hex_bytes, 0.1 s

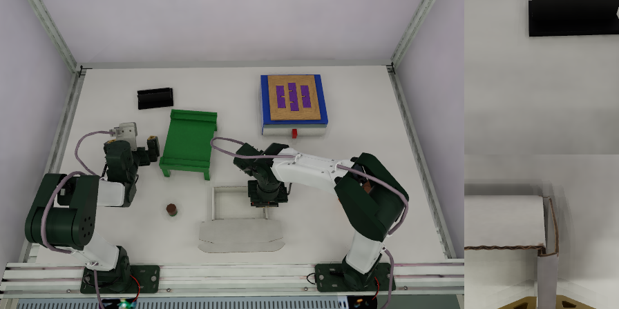R 86 928 367, 1 100 -3, 100 -1 2, 5. L -301 886 554, -7 41 91, 100 -2 8, 93. Camera 954, -1 87 50, 100 1 0

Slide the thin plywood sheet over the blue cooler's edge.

800800800800800800F2E800800800800800800000
